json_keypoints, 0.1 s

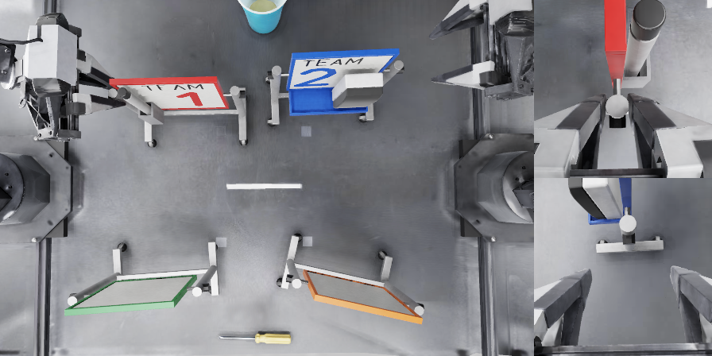R 181 -247 220, -2 56 -83, 100 2 -1, 56. L 139 219 172, 1 -57 -82, -100 -1 0, 14. Camera -7 -9 722, 4 0 -100, 0 -100 0
{"right": {"points": [183.7, -314.6, 319.3, 143.4, -247.9, 220.4, 219.3, -246.6, 219.5]}, "left": {"points": [137.5, 287.9, 270.7, 121.7, 218.7, 172.4, 155.7, 219.2, 172.5]}}

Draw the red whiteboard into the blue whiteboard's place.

{"right": {"points": [183.5, -314.6, 319.2, 142.7, -248.0, 220.4, 219.5, -246.6, 219.4]}, "left": {"points": [155.9, 287.8, 271.8, 146.2, 219.0, 173.5, 166.2, 219.2, 173.4]}}
